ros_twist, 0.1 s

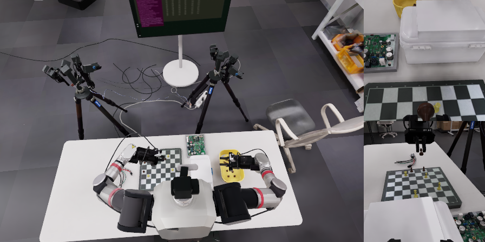R 273 -271 244, 17 95 -25, 98 -18 -1, 30. L 329 127 203, -7 -83 -55, -100 5 5, 11. Camera -90 7 1497, 48 -2 -88, -6 -100 -1

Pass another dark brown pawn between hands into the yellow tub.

right_twist: {linear: {x: -0.043, y: 0.175, z: -0.009}, angular: {x: 0.58, y: -0.13, z: 0.11}}
right_gripper: {position: 0.030}
left_twist: {linear: {x: -0.090, y: -0.224, z: 0.074}, angular: {x: -1.08, y: -0.06, z: -0.11}}
left_gripper: {position: 0.000}
